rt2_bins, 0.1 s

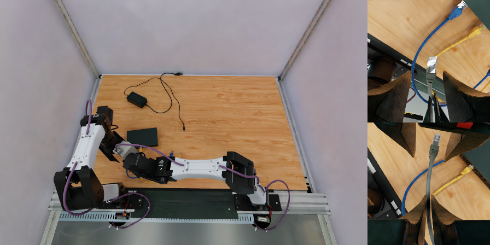R 127 242 128, 44 68 -59, 84 -54 0, 5. L 171 304 117, -2 0 -100, 74 -68 -2, 46. Camera -152 20 963, 51 1 -86, 1 -100 0

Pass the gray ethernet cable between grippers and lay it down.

0 128 128 128 128 128 128 255 128 128 128 128 128 128 124
